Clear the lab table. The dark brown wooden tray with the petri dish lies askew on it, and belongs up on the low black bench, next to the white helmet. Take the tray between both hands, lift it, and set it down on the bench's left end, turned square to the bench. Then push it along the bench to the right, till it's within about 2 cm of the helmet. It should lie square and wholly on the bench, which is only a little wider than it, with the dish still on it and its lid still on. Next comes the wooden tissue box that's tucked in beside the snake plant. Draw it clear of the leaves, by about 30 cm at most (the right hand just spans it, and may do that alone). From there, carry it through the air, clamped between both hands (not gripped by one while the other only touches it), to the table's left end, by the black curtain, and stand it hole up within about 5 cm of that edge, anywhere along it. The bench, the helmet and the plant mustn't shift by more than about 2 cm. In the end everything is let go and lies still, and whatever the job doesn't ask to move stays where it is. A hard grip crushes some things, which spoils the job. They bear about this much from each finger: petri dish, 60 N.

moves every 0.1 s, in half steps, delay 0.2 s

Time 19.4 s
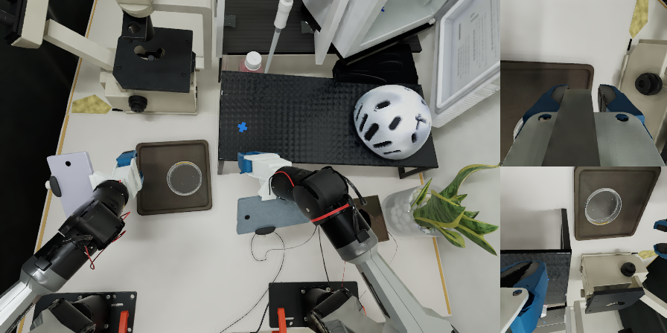C574 R514671300472588537404478481000 L450687298486586549474449582033

L501526486499460466505
L503524487499460466500
L503524487499460466500
L503524487499458466500
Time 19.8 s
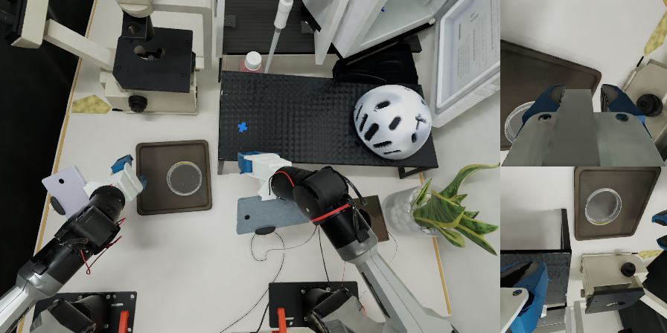C574 R514671300472588537404478481000 L449691296489588546449455573039

L501524486497458465500
L501524486497458465500
L503524487499458466500
L502524488499458466500
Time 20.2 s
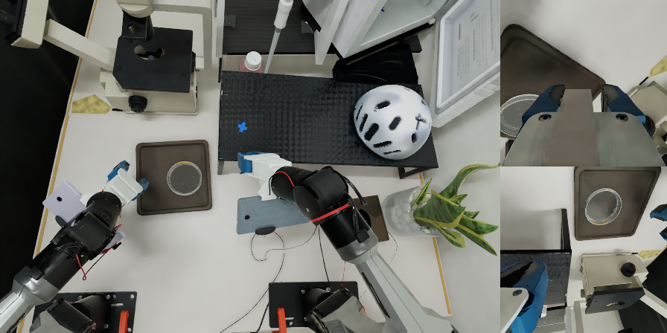C574 R514671300472588537404478481000 L448694293493590544427466560039

L502524488500458464500
L502524488500458464500
L502524488499458466500
L502522488499460466500
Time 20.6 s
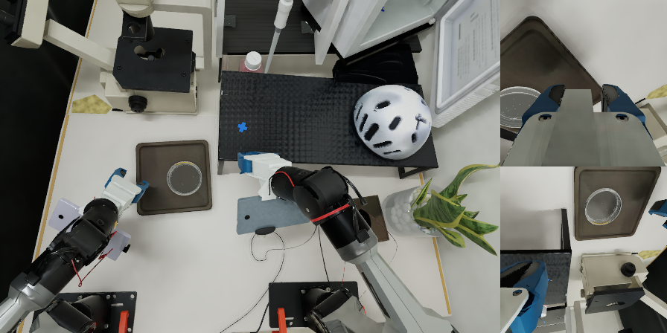C574 R514671300472588537404478481000 L447697290498590543411479541039

L502522488499460466500
L502522488497460465500
L502522488499458463500
L502522488500458464500
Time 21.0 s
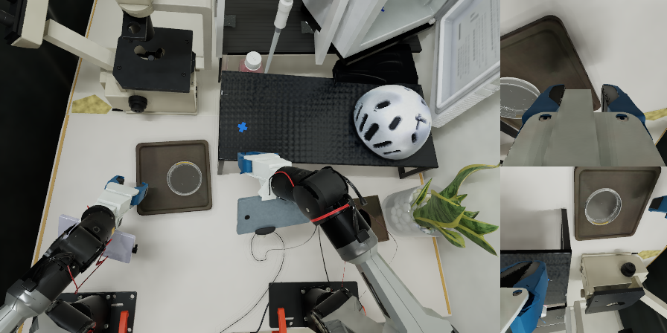C574 R514671300472588537404478481000 L446700288503591542402494521039

L502524488499460466500
L503526490499462469500
L507534495500472474500
L510540497501480480500
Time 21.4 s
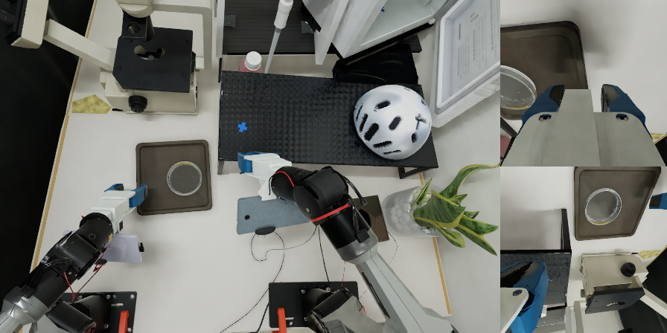C574 R514671300472588537404478481000 L445704286509590543401510499039

L509530502502490488500
L509530502499494494500
L509532502
L507532501
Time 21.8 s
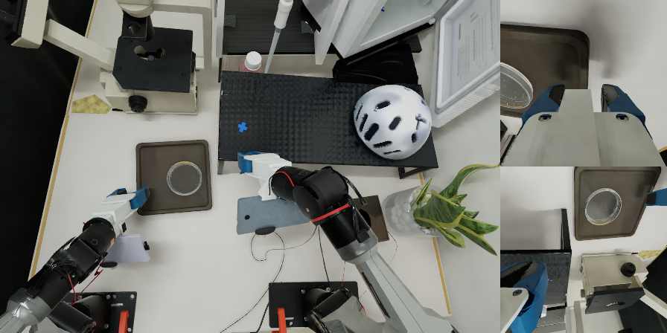C574 R514671300472588537404478481000 L446708285511589545402517490039

L508526499
L508524499
L510524497
L510526497
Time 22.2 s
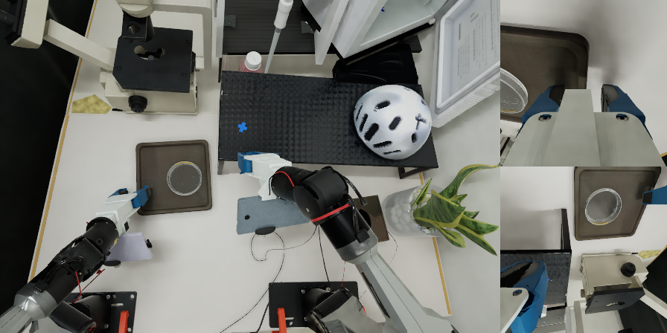C574 R514671300472588537404478481000 L446711286511589545402517489039

L508526496
L508524496
L507518495
L507516495
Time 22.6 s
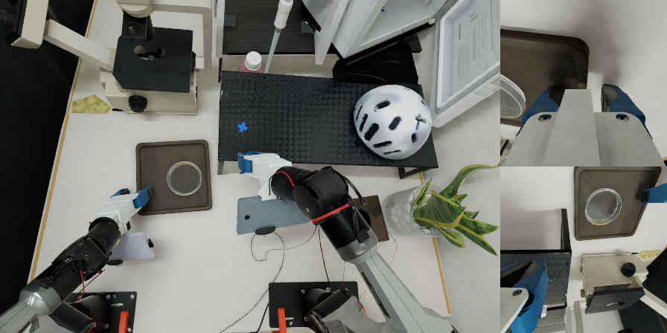C574 R514671300472588537404478481000 L446714286511589545402518489039

L505516494
L503514492
L503516492
L503516492
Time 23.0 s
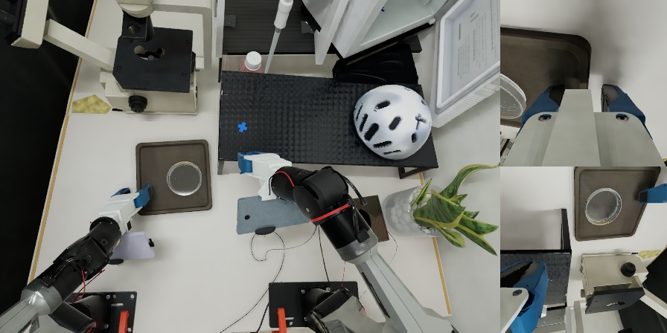C574 R514671300472588537404478481000 L447714286511588546402518489039

L502514491
L499514492
L496514489
L495512491
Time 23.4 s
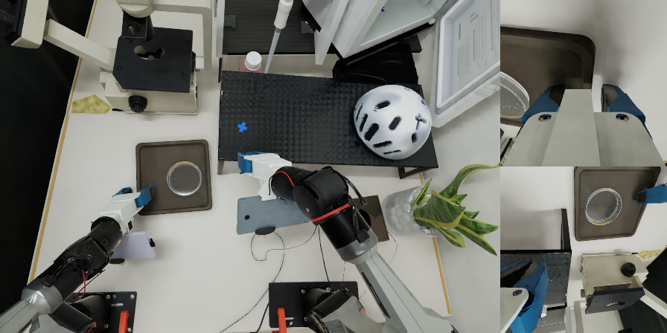C574 R514671300472588537404478481000 L448714287513588546402519490039

L495510491
L495510491
L493510492
L495508493
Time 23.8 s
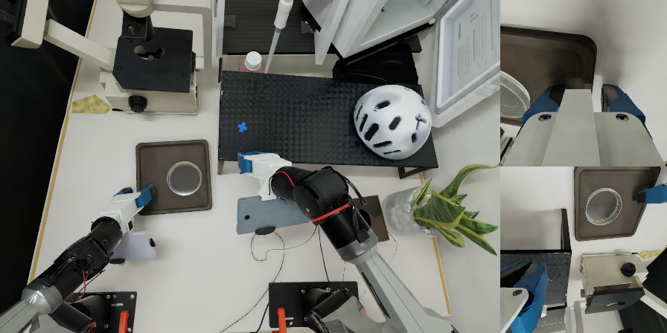C574 R514671300472588537404478481000 L448714287513588546403520490039

L495508493
L495506493
L495506493
L495506493
L495506493
L495506493
L495506493
L495506493
L495506493
L495506493
L495506493
L495508493499500502484
L495508493499500502484
L492508494498500503469
L487506494496498505476
L491506495498498503489
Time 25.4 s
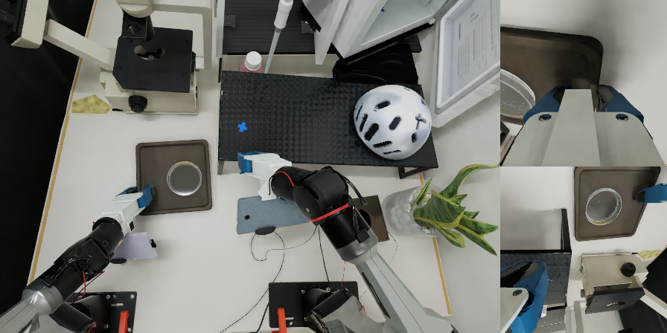C574 R514671300472588537404478481000 L449714287515587547403521491012

L491504495498498503490
L491504495498498503490
L492506497
L492504497
L492504497
L491506495
L491506495
L491506495
L492504497
L492504497
L491506495
L491506495
L492504497
L492504497
L491506495
R497498498 L488496498
R497498495 L484486500
R495496491 L479484501498502503490
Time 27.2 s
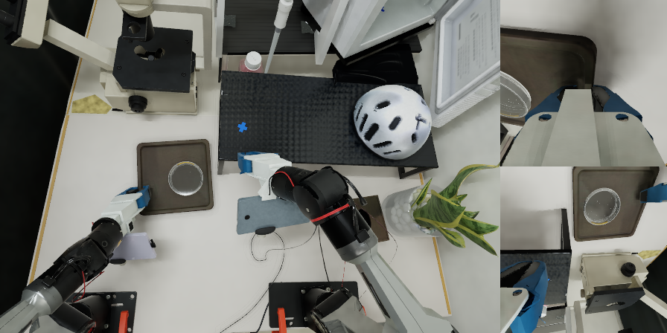C574 R514671300472588537404478481000 L449714287515587547403521491012

R492496488 L474486500498504503490
R485498483498502499514 L472484503499504504490
R482500481498504499506 L471484505500504503490
R476502478498506496500 L468482508502504501490
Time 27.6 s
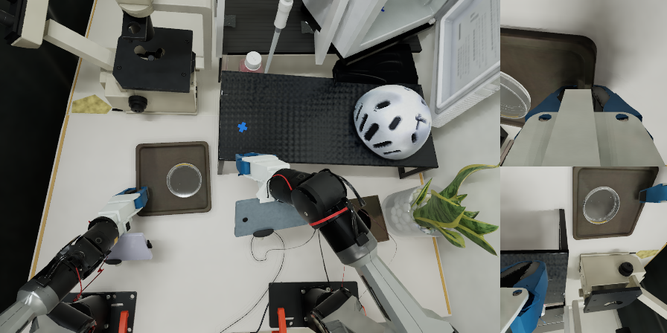C574 R512671299472588538405478480004 L447714286515588544402520494012

R473504479498508496500 L468482511502506501490
R468506482501510496507 L470480512503506500490
R466510485501512496507 L470480512503506500490
R462512487501512496508 L469480513504506498490
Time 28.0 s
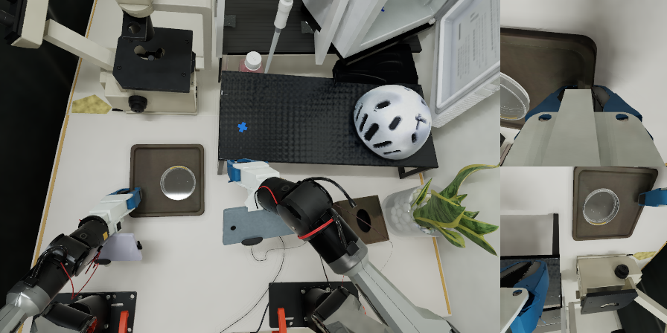C574 R507671295474588539404479483006 L443714286516589542402519497011

R459512490504510498505 L470480515506506499490
R457512494507510498508 L472478516506506499490
R455514495507510498506 L472480516506504499490
R456520498507508498508 L471480518506504499490
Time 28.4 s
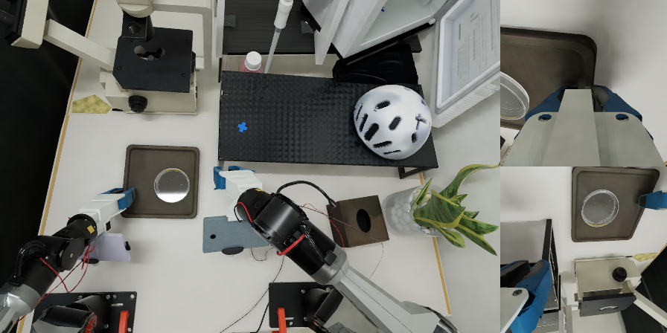C574 R501672292478588542403481488016 L438714286518590541402519502011

R456522501508508499506 L471480518506504499490
R456524504508506499508 L471480518506504499490
R456528504508506499506 L472482519506504499490
R461536504507504498509 L474482520507504501490
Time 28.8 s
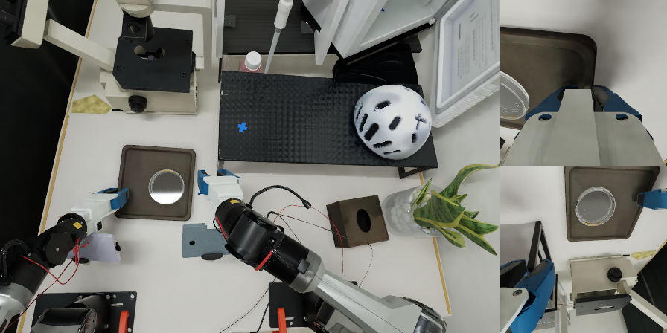C574 R493675291480586547402482491027 L435714285520590540402520504011

R464540507507504498506 L475482521507504501490
R468544511507504498508 L477484520506502502490
R472546513507504498505 L478484521506502502490
R475546516507504498505 L481482521506500502514
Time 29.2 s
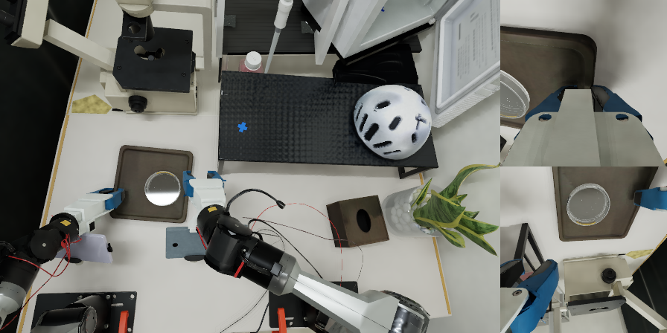C574 R487680291481584551402482493038 L433714285522589539403521507011

R478548518505504497500 L484482520506500502510
R481548521505506497500 L485478522506498502507
R484548523504506498500 L489472520506500502500
R489548527504506498500 L488462521508498503500
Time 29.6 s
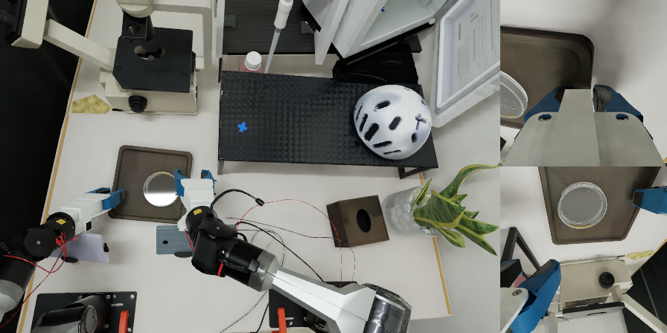C574 R483687294482582554402482495043 L432715285522589539403521508020

R492548529504506498500 L486452524508498503500
R498548534504508498500 L484444526512498502505
R503546538503510500500 L485436529516498500505
R506544541503512500500 L484436530520498498510
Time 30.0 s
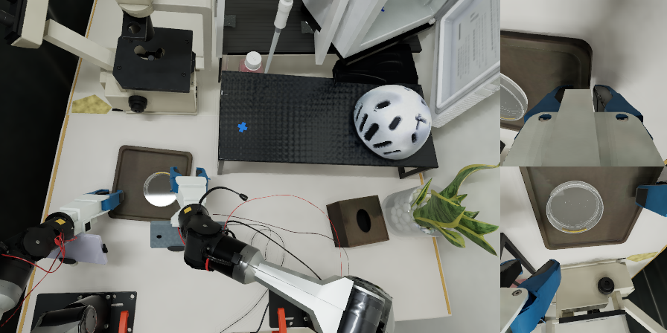C574 R480693297483581556402482496043 L432714283523591535403521508022

R509538537503512500500 L484438533521498496508
R508530532503512500500 L487442533521498496500
R508522529503510500500 L486446530521498496508
R506516528502508501500 L485450529520498498508
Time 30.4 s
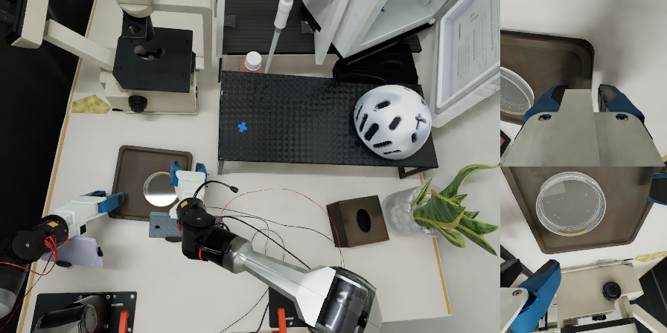C574 R480699302486580558402481502043 L431711283526589538403524509032

R504514527502508501500 L487454526520498498500
R506512525502506501500 L488456524518498499500
R507510521503506500500 L488460524516498500500
R507510521503506500500 L486458524516498500500
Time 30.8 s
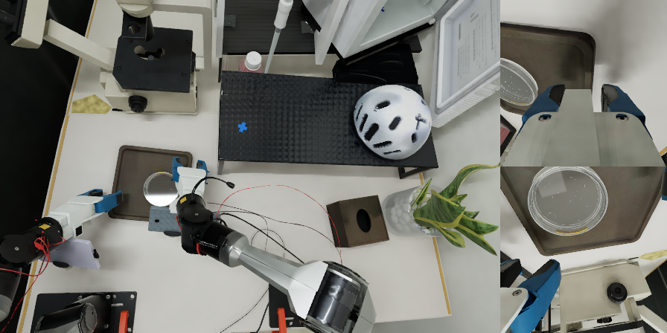C574 R480702305486579559402480505043 L431709283529586541404527510039

R507510521503506500500 L484458523516498500500
R506508518 L487460523514498501500
R506506515 L488464524514498501500
R506504512 L487464526513496503500
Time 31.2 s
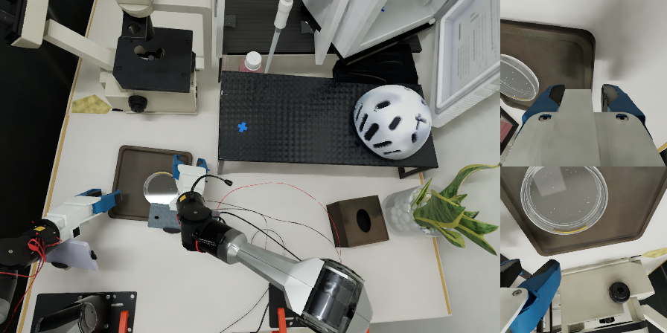C574 R480703306487579560403478507043 L431707283530585543405528511039

R505504509 L486464524513496503500
R505502509 L484464526512496504500
R505502509 L487470523510496503500
R507502508 L489478517509498502500
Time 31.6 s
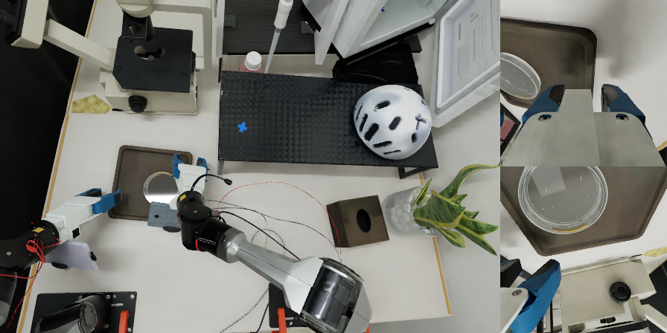C574 R480703307487579561403478507043 L430706284530584545405528511039

R506502505 L494488511
R505502504 L498494506
R503500502 L500496503
hold
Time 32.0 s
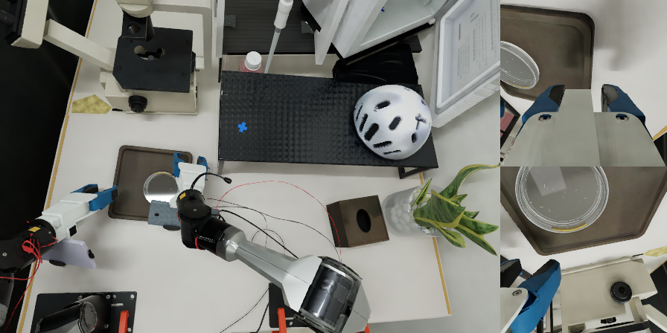C574 R480703308487578561403479507043 L430703286529583548404527511039

hold
hold
hold
R505504491 L506504489
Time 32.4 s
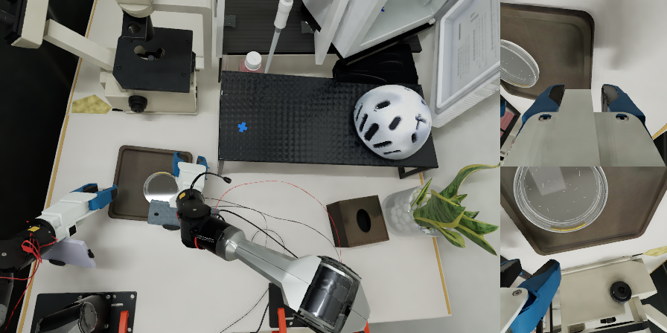C574 R480703308487578561403478507043 L429703286529583548404527511039

R507506485 L512506479497500500500
R506518479 L518526471
R505526478 L521544468494500498500
R495530481 L516554474
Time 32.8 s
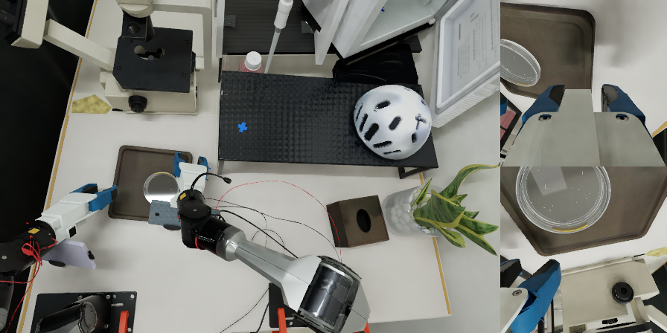C574 R482705307489579561403479509043 L431703285529582549404527512039

R490532487 L509548489
R486530489 L504536498
R487528490 L501534498
R489524488497494500500 L501532498
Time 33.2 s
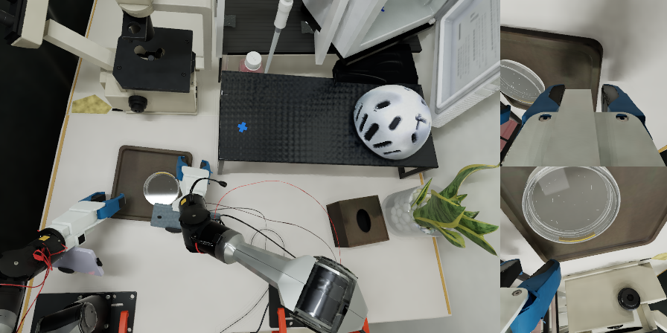C574 R482708307490578562403479510043 L433710282530583548405528511039

R490522490 L502530497
R492520488 L502528494
R495520491 L502528494
R496518492 L501528493
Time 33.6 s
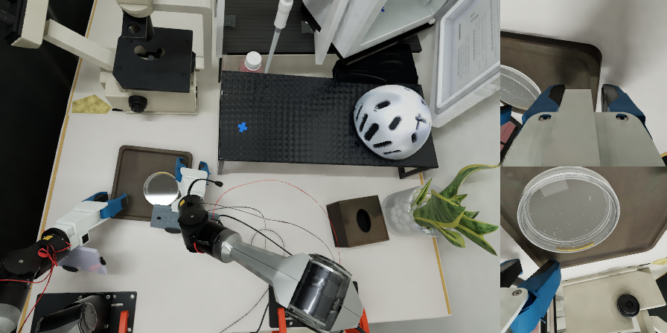C574 R481711306489578561403479509043 L433712282530582548405528511039

R496520492 L501528493
R496522489 L501526493
R497522488 L499522492
R498522486 L499522489
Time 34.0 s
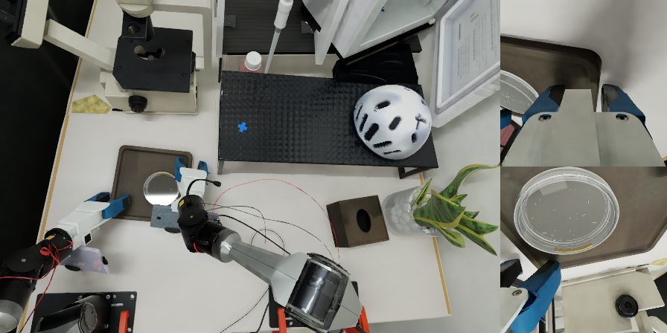C574 R481711307488577562403479508043 L434714283530582549405528512039

R498522486 L498522486493498502500
R498522486 L500522484493498502500
R500522484 L498522486494498501500
R498522486 L500522484493500499500
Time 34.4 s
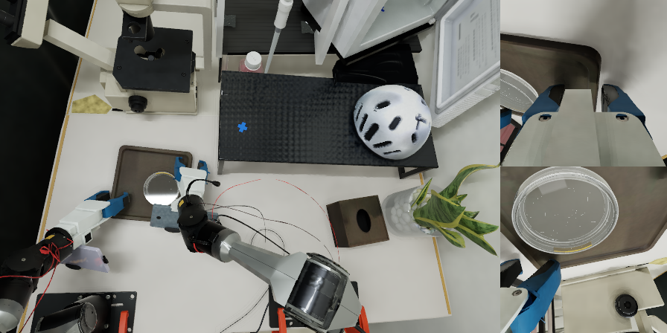C574 R481711307488577562403478508043 L434714283529582550404527512039

R498520486 L501518486
R498520486 L500516487
R500518487 L500516487
R500518487 L500516487
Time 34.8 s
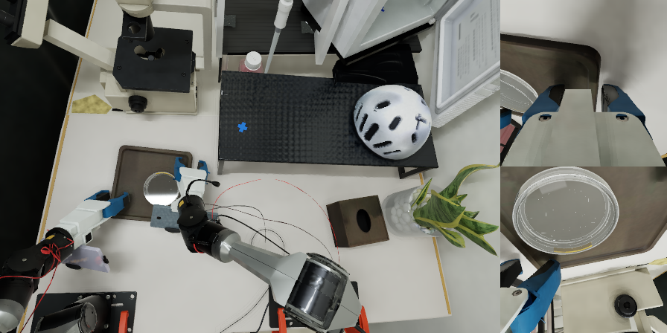C574 R481711307488577563403479507043 L434714284529581550404527513039

R499518489 L500514487
R499518489 L500516487
R499518489 L500514487
R499518489 L500514487
R499518489 L500514487
R499518489 L500514487
R499518489 L500514487
R500518487 L500514487
R500518487 L500514487
R499518489494500501481 L500514487496498499484
R499518489494500501481 L500514487496498499484
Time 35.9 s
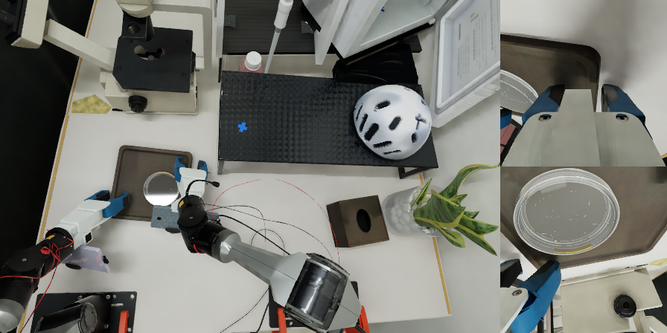C574 R481711307488577563402479507043 L434714283529581550404526513039

R500516490496502502490 L504512488496500499491
R511514493 L500512490
R511514493 L499512492
R511514493 L500510490
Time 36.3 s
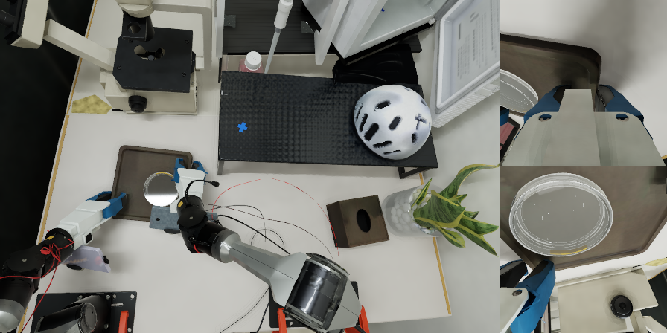C574 R479711306486577562403477507024 L434714283530581550405528511024

R511514493498500493500 L500510490
R511514493498500493477 L499512492496502502476
R511514493498500493477 L500512490496502502476
R509514495498500496490 L506510489496504502489
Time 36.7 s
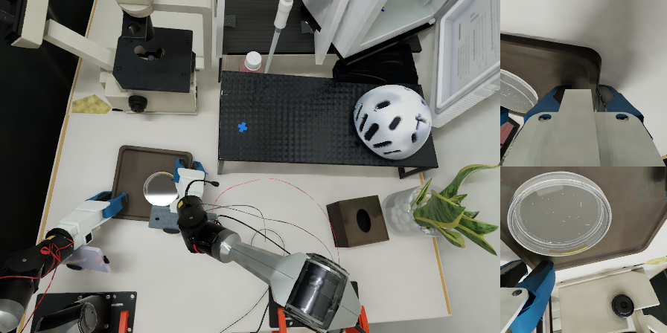C574 R479711307486577562403477507012 L432714284528581551404527509012

R509514495498500496489 L507510491496504502489
R511514493498500496489 L509512489496504502489
R511514493 L509512489497506500490
R509514492 L510512487497506500490
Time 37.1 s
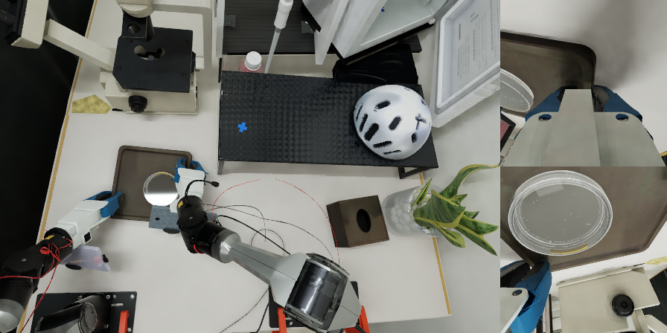C574 R479711307486577562403477507012 L432714284528582551404527509012

R508514493 L510512487497506500490
R509514495 L509512489496506502490
R509514495 L509510489496506502490
R509514495 L509510489
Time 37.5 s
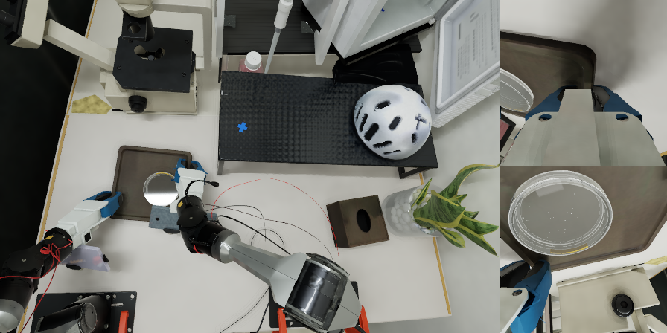C574 R479711307486577562403477507012 L432714284528582551404527509012

R509514495 L509510489497504500490
R509514495 L509510489
R509514495 L509512489497506500490
R511514493 L509510489497504500490
R508514493 L510510487497506500490
R509514495 L509512489497506500490
R509514495 L510510490497506500490
R511514493 L509510489496506502490
R508508493 L509506492497506500490
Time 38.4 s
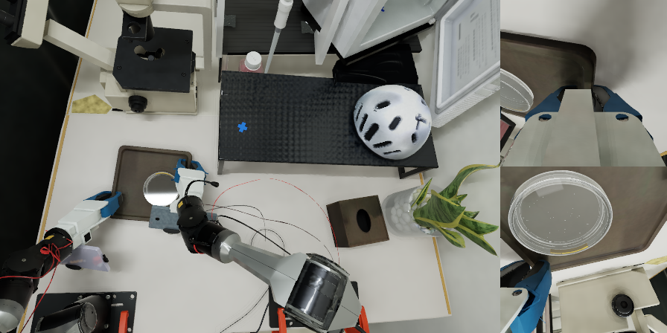C574 R479711307486577562403477507012 L432714284528582551404527509012

R507502495 L511498493
R503486500 L508484496
R500470503 L509468502
R501450506 L509450505
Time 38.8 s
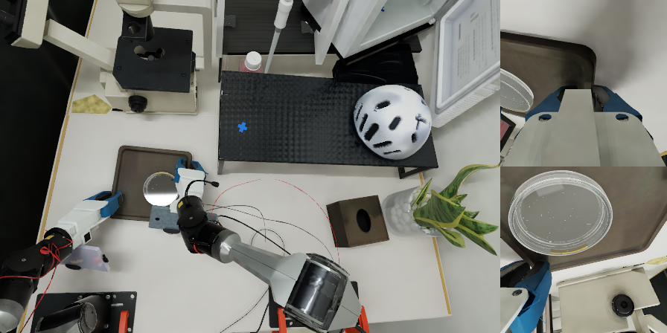C574 R479711306486578562403477507012 L432714283528582550404527509012

R498428512 L513432510
R504404521 L515410520
R505380532508500499490 L516390531508504499490
R506362541512498502490 L517374539511502499490
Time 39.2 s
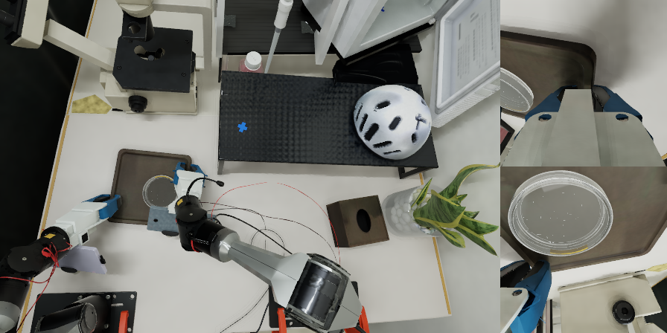C574 R479710304488581557402480509012 L432712281528586543404527508012

R506356543512496502490 L520368542513500500490
R509354546510496503490 L523368541513500500490
R513354548510496503490 L525368543511502499490
R514354550512496504490 L526368544514502498490
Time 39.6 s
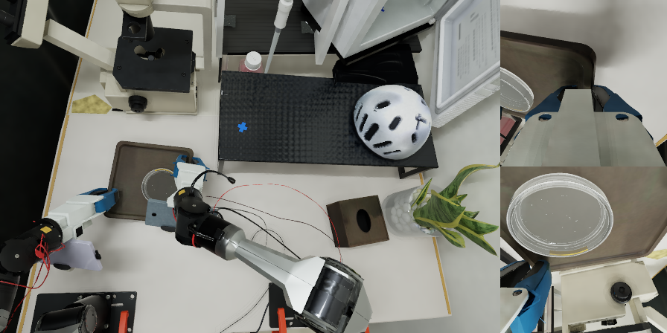C574 R481697307490582557402482509012 L434698284527586542404527507012

R517356549512498504490 L529370546514502498490
R520358552510498503490 L532372546512502497490
R521360550510498503490 L534374547512502497490
R524364547509496505490 L535380546512502497490
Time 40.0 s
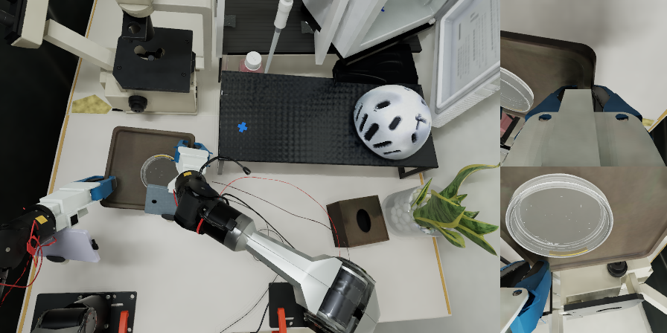C574 R483684313489582557402482508012 L436684289526587543404526506012

R524372544511496506490 L535384543512502497490
R522382540511496506490 L531396538512502497490
R519388538511496506490 L528402535512502497490
R515402530512496504490 L524418527514502496490
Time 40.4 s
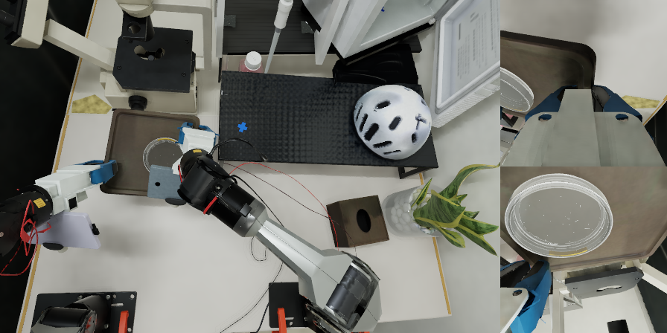C574 R486672319489582556402481508012 L440672295525587543403525505012

R513414523512498504490 L521428522514504496490
R508426516509498505490 L518440517512504497490
R506432512509498505490 L516446512512504497490
R507436511511498506490 L517450511514504496490
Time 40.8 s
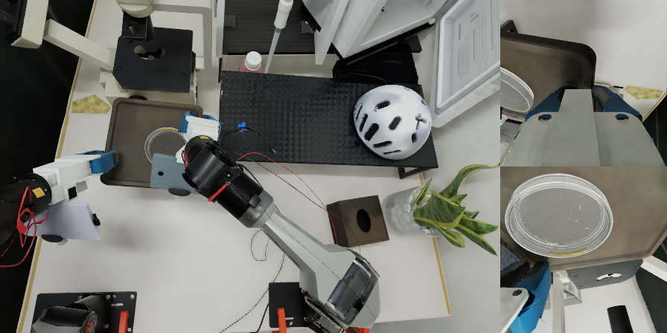C574 R487667322489582556402481507012 L441667298525587542403525504012

R505438509511498506490 L515452510515504497490
R505438509512498504490 L514452511515504497490
R505438509513498506490 L514452511515504497490
R504442508511500506490 L513454510514504498490
